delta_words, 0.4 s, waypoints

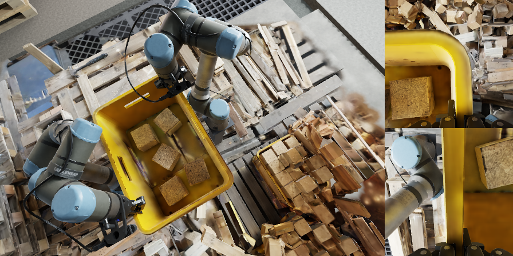R -137 733 397, -5 98 19, -88 5 -48, 10. L -250 734 -92, 15 97 -20, -88 4 -48, 10. Camera 1306, -8 96 27, 100 8 0

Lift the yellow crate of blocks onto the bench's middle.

R left 27 up 6 away 113 ccw 10 close 10 L right 64 up 6 away 103 ccw 10 close 10
